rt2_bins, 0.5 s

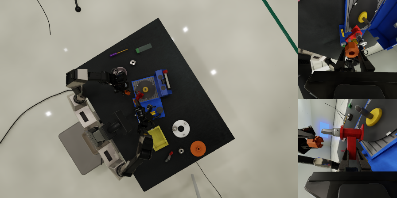R 334 77 90, 23 93 -27, 28 -33 -90, 22. L 312 159 193, 24 -46 -86, 92 -17 35, 38. Camera 382 -31 1459, 3 5 -100, 85 -52 0

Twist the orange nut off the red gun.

0 128 128 128 128 128 128 255 92 128 102 131 130 125 255
